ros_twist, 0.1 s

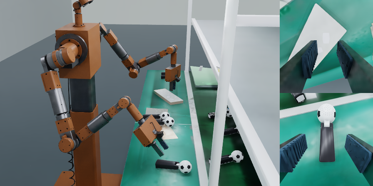R 487 -411 95, 63 -18 -76, -27 -96 0, 60. L 520 445 106, 0 -1 -100, -43 -90 1, 30. Camera 522 -1775 875, -10 93 -34, 99 11 0

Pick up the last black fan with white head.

right_twist: {linear: {x: 0.014, y: -0.026, z: -0.085}, angular: {x: 0.00, y: -0.05, z: 0.02}}
right_gripper: {position: 0.060}
left_twist: {linear: {x: 0.000, y: 0.000, z: 0.000}, angular: {x: 0.00, y: 0.00, z: 0.00}}
left_gripper: {position: 0.030}
